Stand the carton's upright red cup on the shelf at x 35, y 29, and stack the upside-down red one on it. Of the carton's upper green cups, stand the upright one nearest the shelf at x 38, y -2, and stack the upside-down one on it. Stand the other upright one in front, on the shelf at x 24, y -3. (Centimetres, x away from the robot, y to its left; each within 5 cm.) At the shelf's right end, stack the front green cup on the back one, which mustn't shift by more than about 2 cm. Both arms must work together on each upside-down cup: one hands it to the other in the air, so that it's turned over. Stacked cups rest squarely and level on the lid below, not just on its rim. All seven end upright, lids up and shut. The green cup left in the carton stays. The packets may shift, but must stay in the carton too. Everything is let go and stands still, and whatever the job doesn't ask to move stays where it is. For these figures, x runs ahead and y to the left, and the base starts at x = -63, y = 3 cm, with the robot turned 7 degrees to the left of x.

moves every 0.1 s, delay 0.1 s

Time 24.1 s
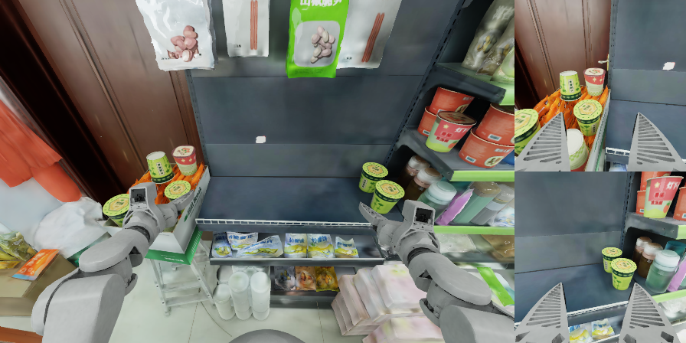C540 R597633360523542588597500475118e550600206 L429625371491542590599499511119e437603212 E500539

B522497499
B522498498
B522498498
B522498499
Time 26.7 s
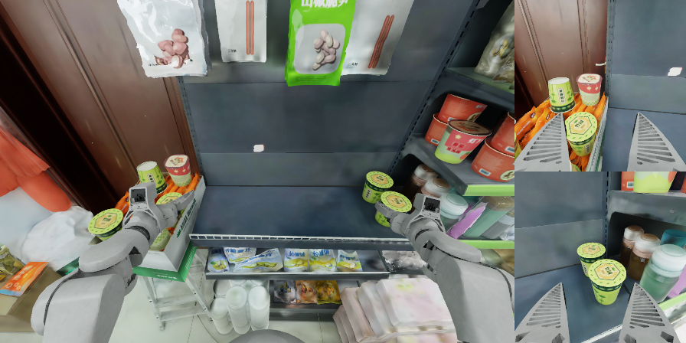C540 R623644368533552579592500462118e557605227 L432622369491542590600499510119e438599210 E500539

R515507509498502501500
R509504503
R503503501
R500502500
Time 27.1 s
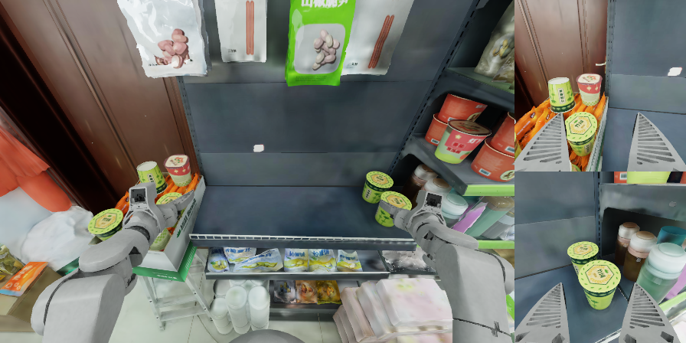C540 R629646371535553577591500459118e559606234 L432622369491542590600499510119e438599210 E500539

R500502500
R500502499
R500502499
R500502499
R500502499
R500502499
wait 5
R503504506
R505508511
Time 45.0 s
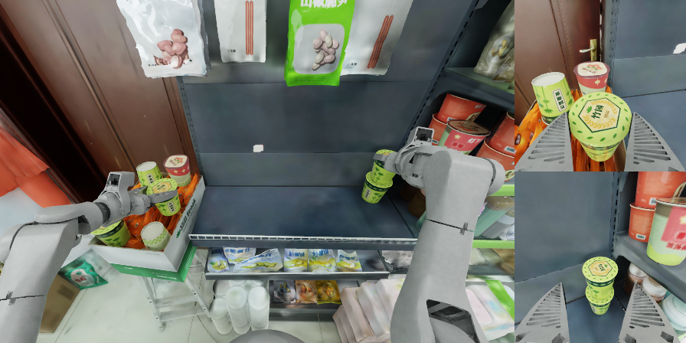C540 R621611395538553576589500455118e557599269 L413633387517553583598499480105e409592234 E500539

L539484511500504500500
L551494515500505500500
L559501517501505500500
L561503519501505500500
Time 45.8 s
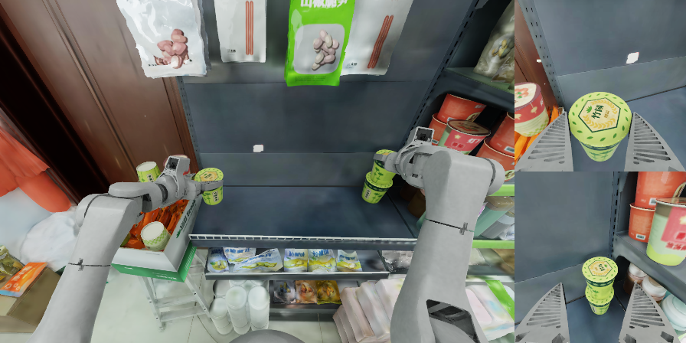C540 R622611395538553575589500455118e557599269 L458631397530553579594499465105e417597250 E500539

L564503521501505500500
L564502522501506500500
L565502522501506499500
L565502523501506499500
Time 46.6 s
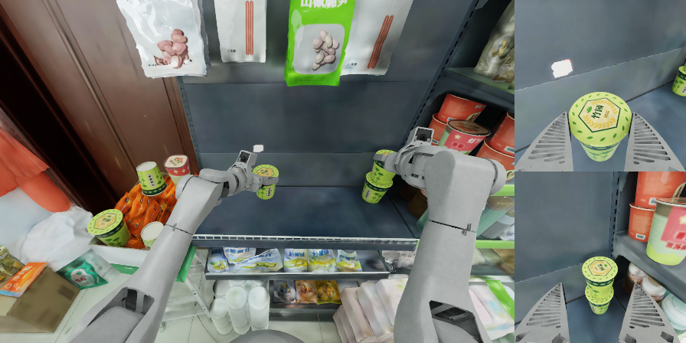C540 R622611394539553575589499455118e558599269 L512638410544553572586499449105e437596274 E500539

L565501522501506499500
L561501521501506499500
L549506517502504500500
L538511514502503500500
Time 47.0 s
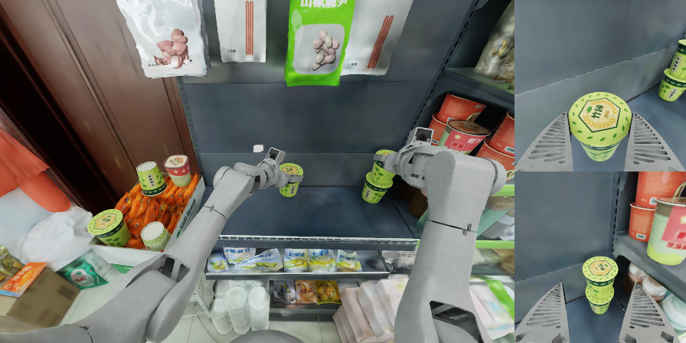C540 R621612394538553575589500455118e558599269 L537641416550553569581499442105e448591286 E500539

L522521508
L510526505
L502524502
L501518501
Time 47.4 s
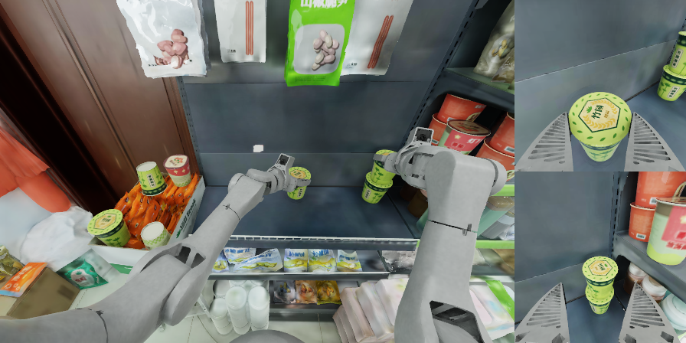C540 R621612394538553575589500455118e558599269 L544650418551552568580499440105e454587291 E500539

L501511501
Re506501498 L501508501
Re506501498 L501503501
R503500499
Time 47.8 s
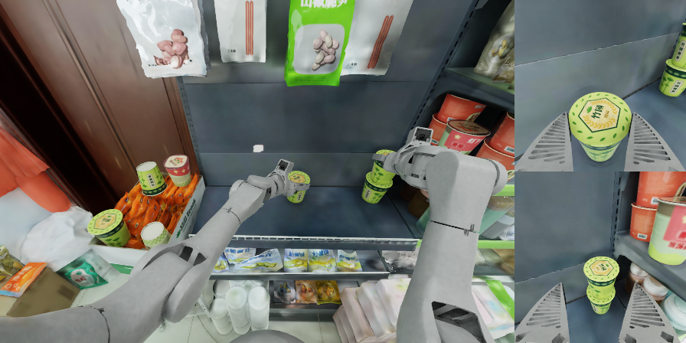C540 R621612395538553576589500455118e559599268 L544655418551552568580499440105e455587292 E500539

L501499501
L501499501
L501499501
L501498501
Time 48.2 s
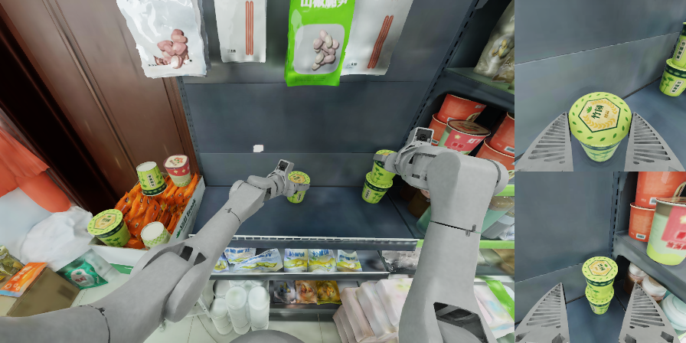C540 R621612394538553575589500455118e560599268 L544655419551552568580499440105e455587292 E500539

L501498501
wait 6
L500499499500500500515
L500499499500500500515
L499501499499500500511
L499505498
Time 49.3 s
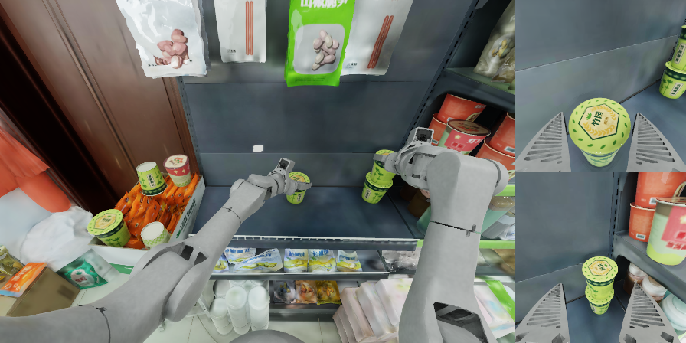C540 R621612394538553575589500455118e560599268 L545654419551551569580499440117e455587292 E500539

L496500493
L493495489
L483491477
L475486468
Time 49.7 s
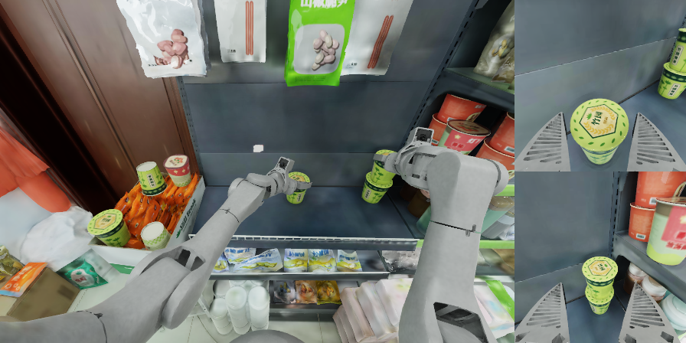C540 R621612394538553575589500455118e560599268 L543649416552551569580500440118e451591286 E500539

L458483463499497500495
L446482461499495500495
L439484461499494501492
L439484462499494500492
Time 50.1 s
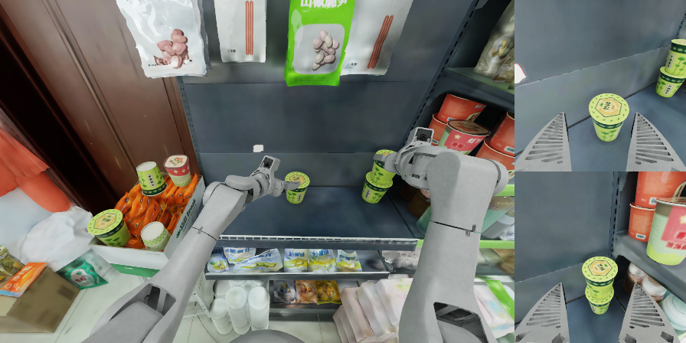C540 R621612394538553575589500455118e560599268 L526639405548550572583500444113e442598273 E500539

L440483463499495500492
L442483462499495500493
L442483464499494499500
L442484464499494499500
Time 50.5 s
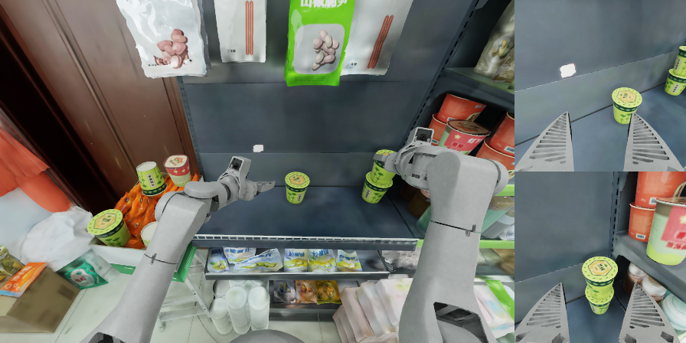C540 R621612394538553575589500455119e560599268 L501629394541549577588501452101e430601257 E500539

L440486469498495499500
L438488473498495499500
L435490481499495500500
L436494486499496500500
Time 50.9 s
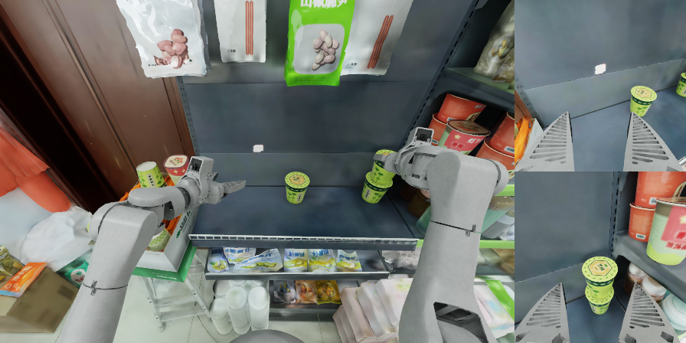C540 R621612394538553575589500455119e560599268 L474621385535549580592500460100e421600243 E500539

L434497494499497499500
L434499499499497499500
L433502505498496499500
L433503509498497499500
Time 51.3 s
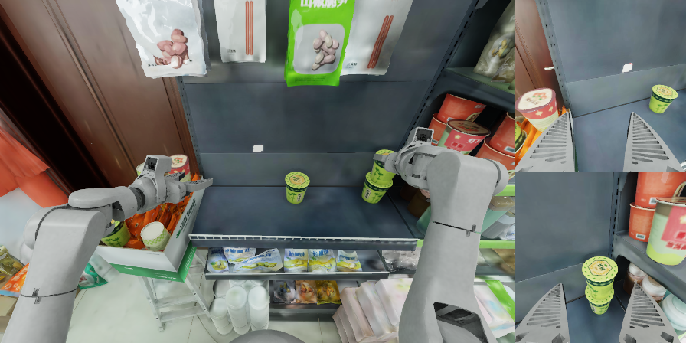C540 R621612394538553575589500455119e560599268 L446619385530549582594499466100e413595237 E500539

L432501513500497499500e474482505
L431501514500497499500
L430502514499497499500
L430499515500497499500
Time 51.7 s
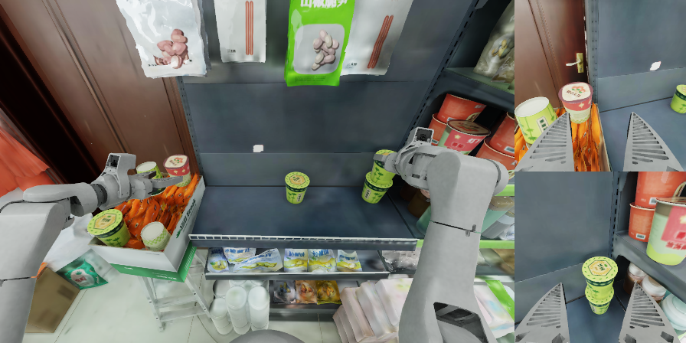C540 R621612394538553575589500455119e560599268 L418620390527550582596497471100e404589239 E500539

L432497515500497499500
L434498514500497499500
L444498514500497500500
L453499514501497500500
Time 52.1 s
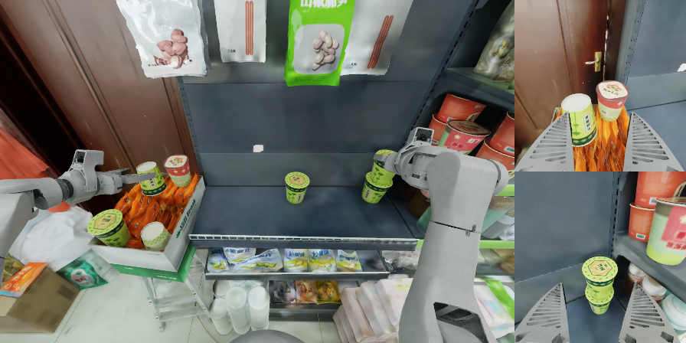C540 R621612394538553575589500455119e560599268 L392621397524550583597496475100e397581246 E500539

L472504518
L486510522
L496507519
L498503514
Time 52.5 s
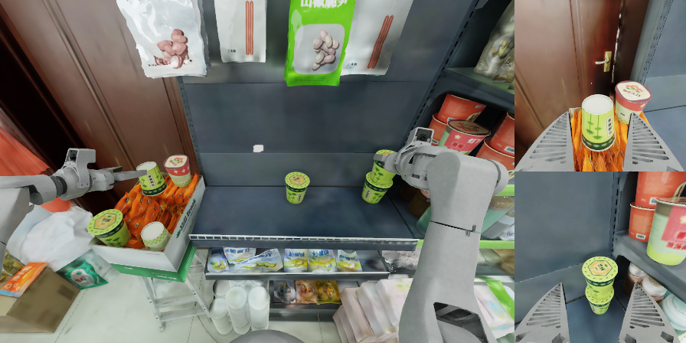C540 R621612394538553575589500455119e560599268 L383624404522550584597496477100e395578253 E500539

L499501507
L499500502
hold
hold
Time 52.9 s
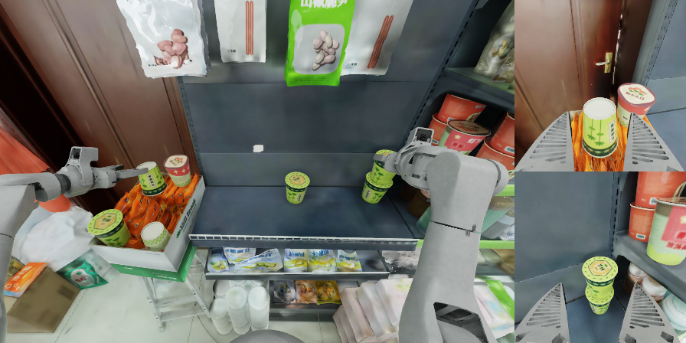C540 R621612394538553575589500455119e560599268 L382624407522549584597496477100e395577257 E500539

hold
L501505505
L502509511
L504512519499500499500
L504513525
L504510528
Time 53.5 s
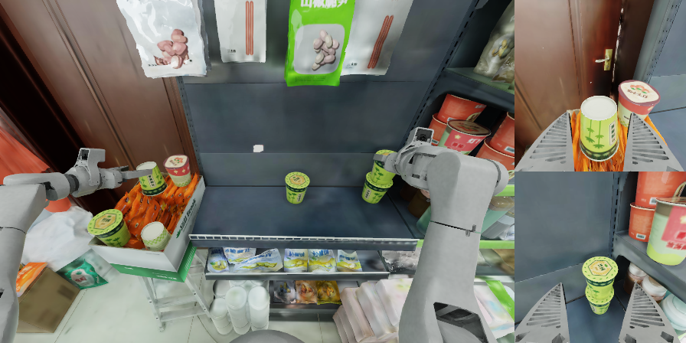C540 R621612394538553575589500455119e560599268 L384630411523550583597495476100e396576262 E500539

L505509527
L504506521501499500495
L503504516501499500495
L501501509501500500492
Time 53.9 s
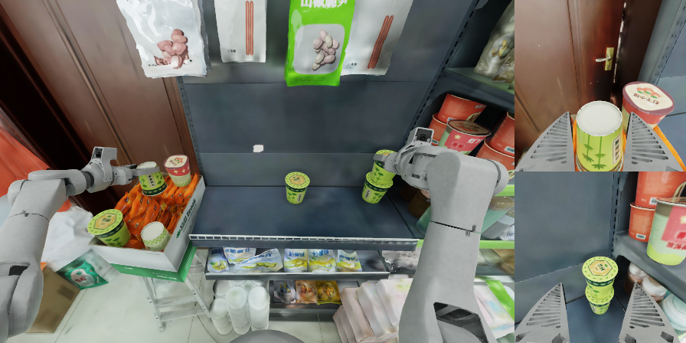C540 R622612394538553575589500455119e560599268 L386634421522550584597495477095e398574271 E500539

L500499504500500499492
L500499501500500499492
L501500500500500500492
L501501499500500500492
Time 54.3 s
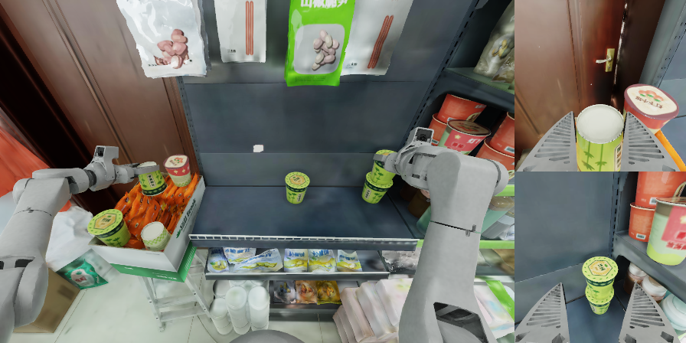C540 R622612394538553575589500455119e560599268 L386634422522550584597495477082e399574273 E500539

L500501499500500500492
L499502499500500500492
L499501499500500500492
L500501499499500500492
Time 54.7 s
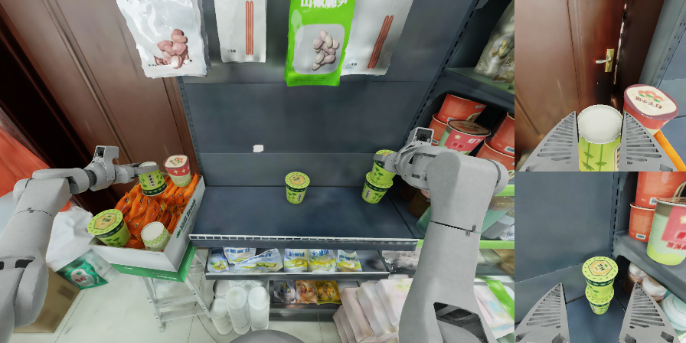C540 R622612394538553575589500455119e560599268 L386634422523549584597495477077e399574273 E500539

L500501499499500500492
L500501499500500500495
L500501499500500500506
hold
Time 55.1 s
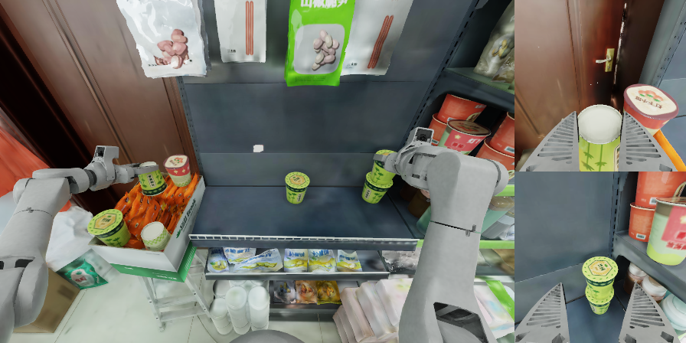C540 R622612394538553575589500455119e560599268 L386634422523550584597495477076e399574273 E500539

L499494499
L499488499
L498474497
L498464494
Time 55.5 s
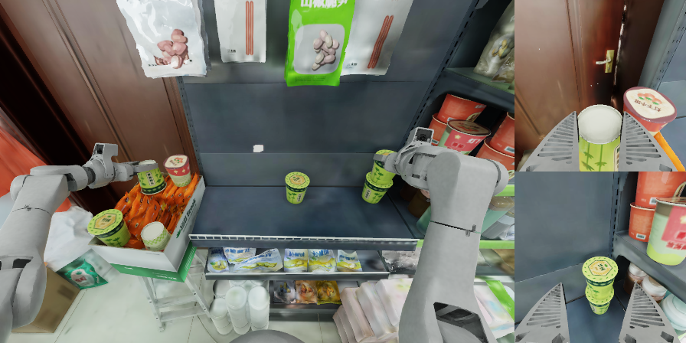C540 R622612394538553575589500455119e560599268 L386629422522550584597496477076e398574271 E500539

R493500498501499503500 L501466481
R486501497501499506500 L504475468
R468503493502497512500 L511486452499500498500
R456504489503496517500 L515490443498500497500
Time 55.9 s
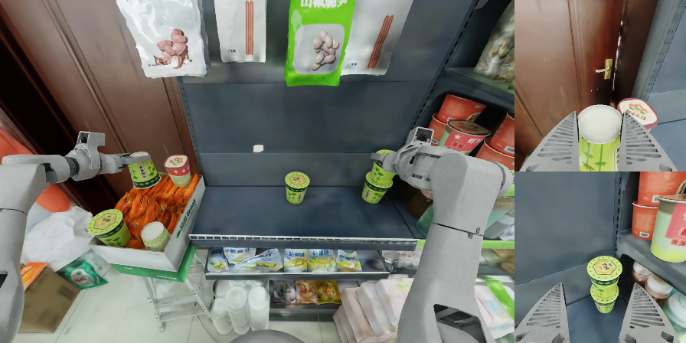C540 R616611395533554577590507456119e559600267 L386616414522548585597496477076e396575263 E500539

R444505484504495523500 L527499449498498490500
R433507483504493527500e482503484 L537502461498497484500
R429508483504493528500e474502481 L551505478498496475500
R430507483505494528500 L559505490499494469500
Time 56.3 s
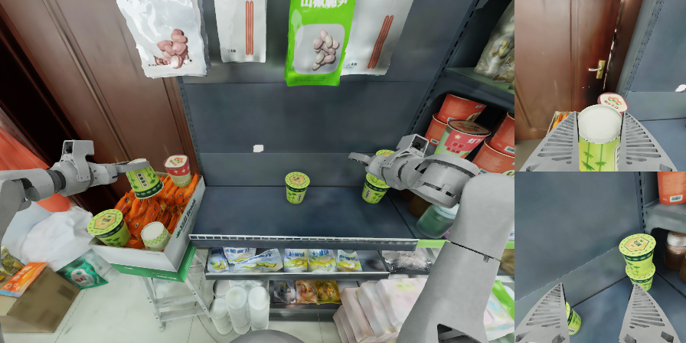C540 R592612390508555583586539466119e555601262 L396612397527546585596480481076e400584248 E500539

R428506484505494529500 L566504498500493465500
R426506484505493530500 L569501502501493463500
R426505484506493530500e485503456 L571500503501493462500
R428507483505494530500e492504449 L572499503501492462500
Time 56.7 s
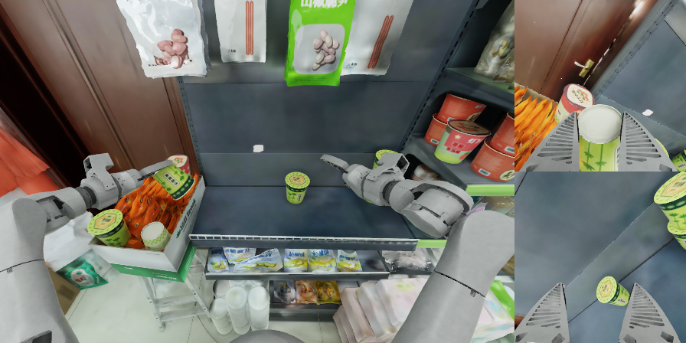C540 R562612385478544587565573480119e543601252 L420614395536532588578438491076e422599248 E500539

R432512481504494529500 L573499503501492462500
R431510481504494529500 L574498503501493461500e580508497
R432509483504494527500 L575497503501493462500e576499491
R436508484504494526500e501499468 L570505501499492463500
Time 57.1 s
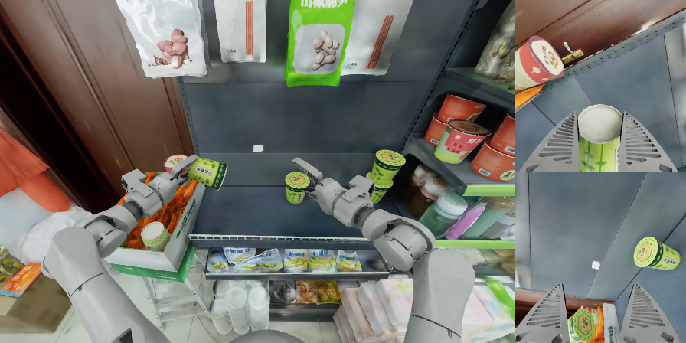C540 R529613379454518587527596494119e538601235 L450613396537510592531405498076e454605247 E500539

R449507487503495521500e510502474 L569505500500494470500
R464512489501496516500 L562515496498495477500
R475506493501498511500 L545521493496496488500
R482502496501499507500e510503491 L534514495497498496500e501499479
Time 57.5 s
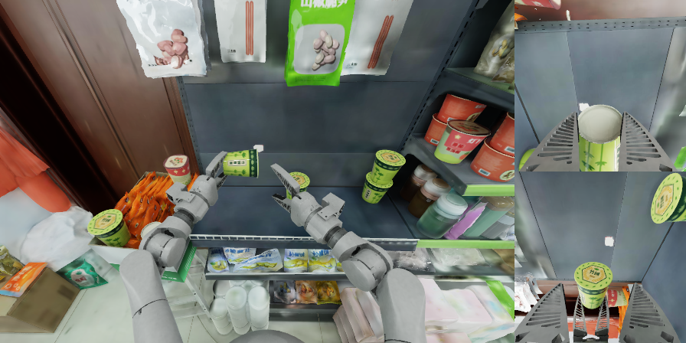C540 R512615376446503584504600499119e539600228 L475612397534499594502400498076e464605237 E500539

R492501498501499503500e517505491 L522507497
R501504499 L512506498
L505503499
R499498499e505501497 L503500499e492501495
